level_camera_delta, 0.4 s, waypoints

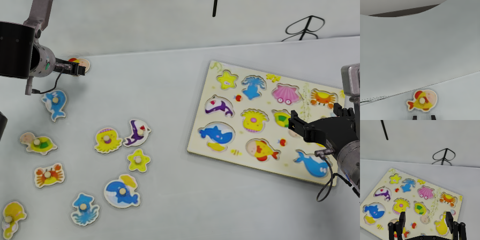R 238 694 346, -14 59 80, 98 -1 18, 71. L -239 794 503, 7 89 46, 99 0 -16, 25. Camera 847, 0 90 44, 100 0 0

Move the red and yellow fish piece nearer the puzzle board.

L504509526499500500499
